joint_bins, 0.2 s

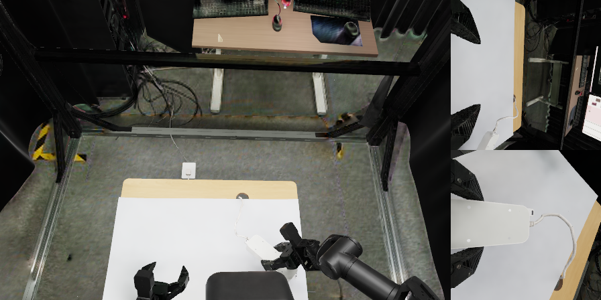R joints -22 -52 59 -100 -53 35 12, 327 -131 123, 17 56 -81, 71 -64 -30, 70. L joints 59 15 6 -144 20 25 -1, 271 207 278, 80 -20 -56, -14 -98 16, 95. Camera 22 42 1494, 49 -1 -87, 1 -100 1

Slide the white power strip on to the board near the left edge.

128 128 115 126 95 143 123 75 130 134 129 128 164 129 133 255
